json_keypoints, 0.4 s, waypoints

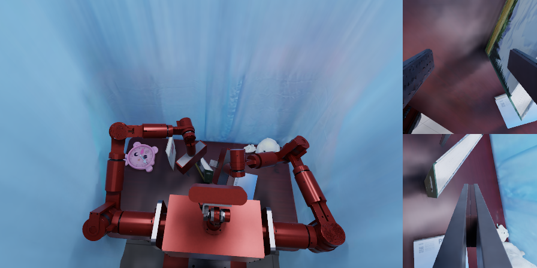R 335 -11 251, 52 23 -82, 85 -23 47, 0. L 324 99 184, -1 -4 -100, 77 -64 1, 73. Camera -140 38 1222, 55 3 -83, 7 -100 1
{"right": {"points": [272.9, -38.8, 349.9, 326.8, -8.4, 246.6, 343.8, -13.0, 256.1]}, "left": {"points": [325.3, 103.6, 304.3, 359.5, 69.3, 185.1, 287.9, 128.7, 183.7]}}

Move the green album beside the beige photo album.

{"right": {"points": [267.4, -54.8, 355.8, 321.1, -24.9, 252.3, 338.1, -29.5, 261.7]}, "left": {"points": [333.3, 81.6, 318.8, 364.3, 46.4, 199.2, 307.4, 118.4, 198.4]}}
